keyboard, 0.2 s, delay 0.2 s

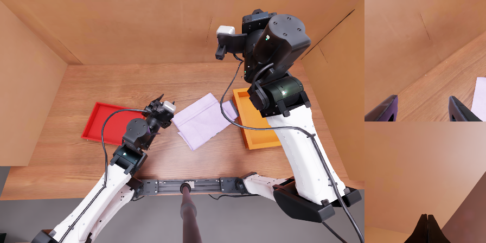R 194 263 386, 15 -1 99, -35 -94 5, 0. L -60 488 254, 40 14 91, 81 42 -42, 44. Camera 796, 0 94 33, 100 0 0

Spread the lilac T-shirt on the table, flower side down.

R> f14 k4 q2 j6 z15
